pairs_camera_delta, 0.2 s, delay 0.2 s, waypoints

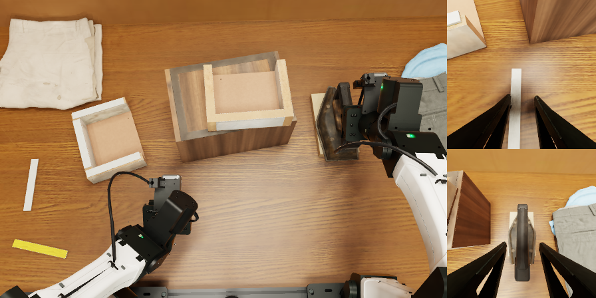R 287 -76 815, -2 -32 95, 100 -5 0, 54. L -119 130 892, 3 -26 96, 100 2 -3, 38. Camera 907, -1 -35 -94

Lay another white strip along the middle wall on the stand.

R: position x=+0 y=+1 z=-1 rotation rx=-0.4 ry=-0.1 rz=+0.0 grip=+1 | L: position x=-8 y=+14 z=+8 rotation rx=-2.3 ry=-1.5 rz=-0.2 grip=-1
